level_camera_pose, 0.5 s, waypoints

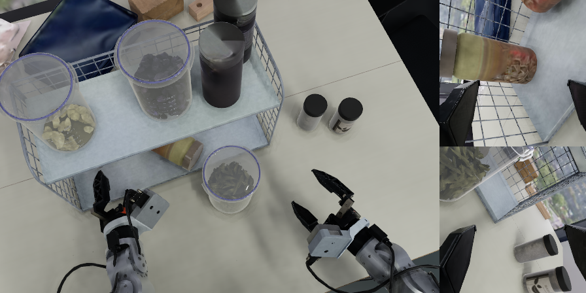R 150 732 185, -63 22 75, 33 -80 51, 75. L -191 768 204, -29 36 88, 44 87 -21, 74. Camera 846, 0 94 34, 100 0 0
R538683296437522575533420551075 L452692301471536588544587479074

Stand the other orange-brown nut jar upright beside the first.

R537683296437522575533420551076 L455692313477555580495581442075
